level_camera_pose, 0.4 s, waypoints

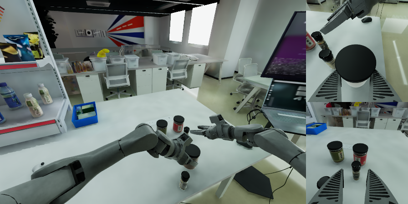R 293 565 628, -45 55 70, 84 0 55, 69. L 211 612 450, 56 74 36, 55 0 -84, 87. Base. Camera 716, 1 49 87, 100 -1 0
R573641407455555570584500555069 L553653363556574536555500416087 B500500500

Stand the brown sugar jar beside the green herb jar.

R573641407454555570584500555070 L521653385553575539561499420055
